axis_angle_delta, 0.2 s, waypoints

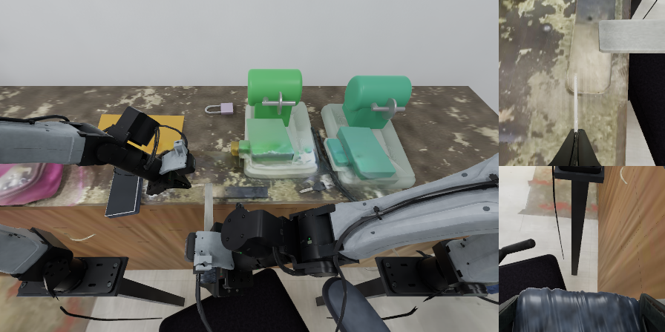R 13 90 71, -2 77 -64, 99 8 7, 77. L 214 175 40, 5 -59 -80, -99 -12 2, 1. Camera -80 6 535, 58 0 -81, 0 -100 0

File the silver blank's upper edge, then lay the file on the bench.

right position: -0.4 0.6 -1.0; rotation: -0.91 0.09 0.41 1.1; gripper: 6.0
left position: -0.7 -1.1 -0.9; rotation: 0.54 0.83 -0.14 3.1; gripper: 0.0
